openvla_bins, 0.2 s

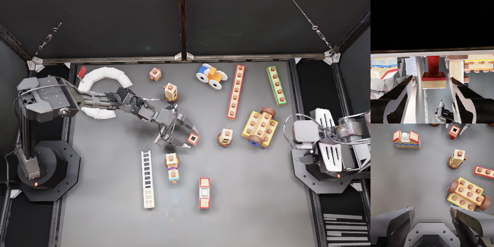R 295 67 702, -42 29 86, -2 -95 31, 51. L 22 52 908, 86 51 10, 47 -85 24, 51. Camera 925, -1 -31 -95

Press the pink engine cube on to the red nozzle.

128 128 128 128 128 128 233 117 119 115 130 131 128 253
